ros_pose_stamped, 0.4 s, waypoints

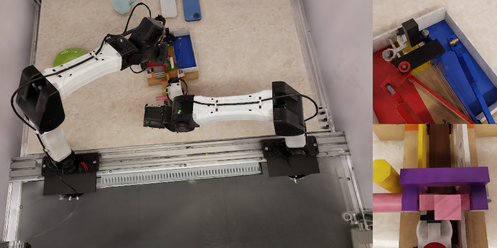R 148 3 104, 52 6 -85, 8 -100 -2, 26. L 360 40 134, 51 -33 -79, -39 -91 12, 12. Camera -143 -11 912, 28 -2 -96, -8 -100 0
right_pose: {position: {x: 0.1482, y: 0.0029, z: 0.1041}, orientation: {x: -0.962, y: -0.035, z: -0.271, w: 0.022}}
right_gripper: {position: 0.0257}
left_pose: {position: {x: 0.3599, y: 0.0395, z: 0.1336}, orientation: {x: 0.931, y: -0.171, z: 0.299, w: 0.122}}
left_gripper: {position: 0.0122}

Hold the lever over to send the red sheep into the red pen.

right_pose: {position: {x: 0.1457, y: -0.0037, z: 0.0913}, orientation: {x: -0.947, y: -0.034, z: -0.319, w: 0.011}}
right_gripper: {position: 0.0133}
left_pose: {position: {x: 0.3574, y: 0.0441, z: 0.1338}, orientation: {x: 0.934, y: -0.176, z: 0.288, w: 0.114}}
left_gripper: {position: 0.0000}
